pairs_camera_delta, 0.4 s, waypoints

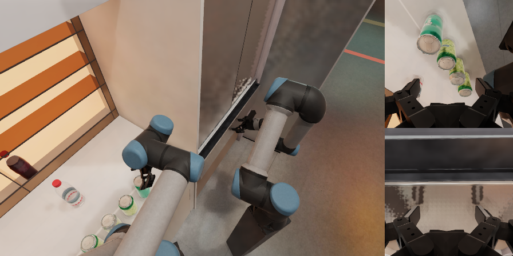R 292 -25 1475, -68 -1 74, 56 -66 50, 85. L -213 197 855, -41 73 55, 51 68 -52, 85. Camera 1313, 0 -61 -79

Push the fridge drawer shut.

R: position x=-23 y=-13 z=+9 rotation rx=+0.3 ry=-0.1 rz=-0.1 grip=+1 | L: position x=+2 y=-3 z=-7 rotation rx=-0.9 ry=-1.3 rz=+1.0 grip=+1
